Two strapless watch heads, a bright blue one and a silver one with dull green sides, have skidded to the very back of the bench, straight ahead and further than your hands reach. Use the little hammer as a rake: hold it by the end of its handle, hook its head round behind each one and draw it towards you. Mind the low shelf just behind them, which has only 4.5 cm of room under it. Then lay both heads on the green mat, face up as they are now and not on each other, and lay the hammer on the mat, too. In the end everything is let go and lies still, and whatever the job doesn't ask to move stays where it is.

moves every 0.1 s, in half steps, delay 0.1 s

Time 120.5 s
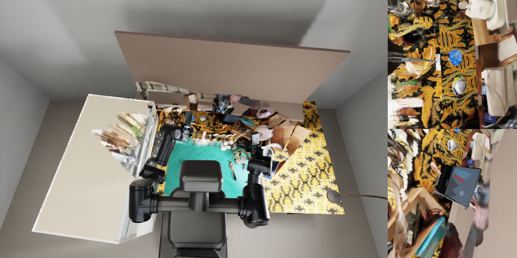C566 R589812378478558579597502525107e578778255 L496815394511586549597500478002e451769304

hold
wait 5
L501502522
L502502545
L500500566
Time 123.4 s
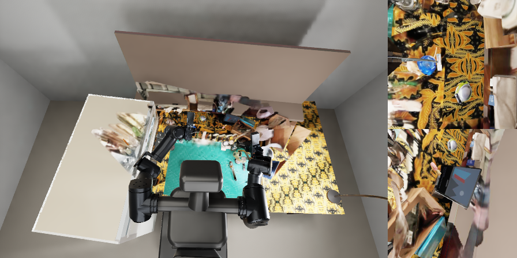C566 R589812378478558579597502525107e578778255 L498822393505589545599501488002e443764311

L499504461e471510480
L499500459e467508479
L498504464
L503490487
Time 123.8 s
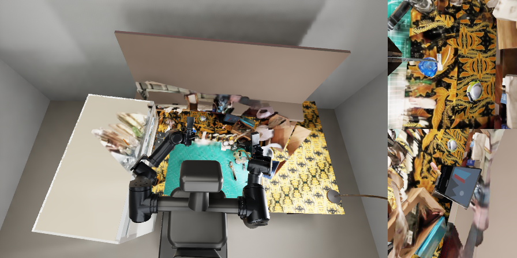C566 R589812378478558579597502525107e578778255 L498822385505589545599500488002e439766306

L501472506
L502460516
L504456520e493482524
L503472514e489486517
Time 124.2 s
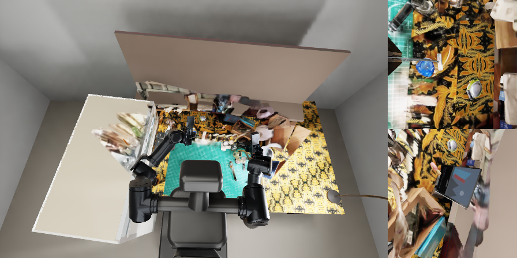C566 R589812378478558579597502525107e578778255 L498817385505590544599500488002e438766307

L498490509
hold
hold
hold
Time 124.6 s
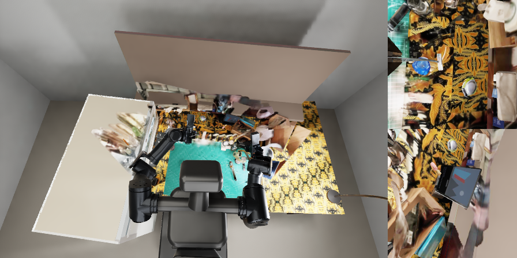C566 R589812378478558579597502525107e578778255 L498815386506589545599500488002e438765309

hold
L523504501506498499499
L548510502512496497499
L570516494514498497499
L568514493512500497499
L558514493510500498499e519500504
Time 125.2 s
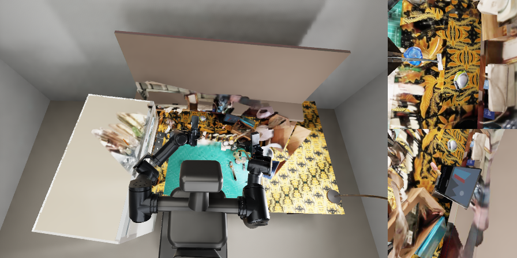C566 R589812378478558579597502525107e578778255 L507816388505585553600500491002e442766308

L544512496508500498499e512496508
L528508498506502501499
L525504501506500501499
L525504501
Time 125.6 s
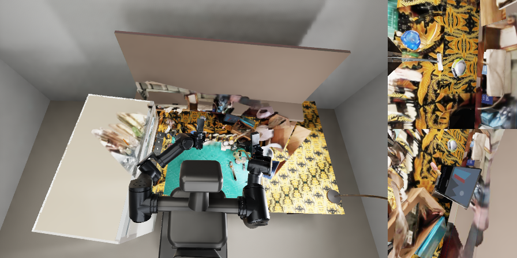C566 R589812378478558579597502525107e578778255 L515818387505582558600500491002e445766308

L524504497504500499499e505492511
L516502500e497490513
L513504501
L513502501504500499499
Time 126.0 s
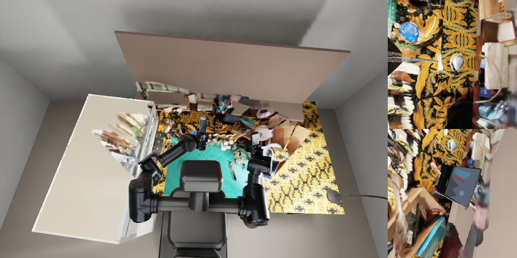C566 R589812378478558579597502525107e578778255 L519819387505580560600500491002e447765309

L516502500
L514504497
L509502496e498492511
Le494492510
